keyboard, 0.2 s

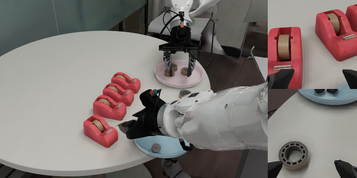R 156 493 808, -6 66 -75, -100 2 9, 48. L -20 494 567, -61 53 59, 69 -1 72, 47. Camera 562, 0 57 82, 100 0 0

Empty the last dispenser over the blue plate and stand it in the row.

R> d5 f1 s1 q1 x1 L> a5 s8 q1 x1
